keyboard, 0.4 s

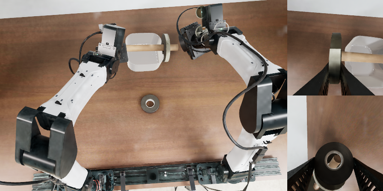R 162 688 454, -30 83 47, 40 56 -72, 76. L -122 656 400, -9 75 65, 99 -1 14, 17. Camera 791, -1 95 31, 100 1 0

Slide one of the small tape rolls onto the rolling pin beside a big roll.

R> x41 L> d8 f1 w1 x17
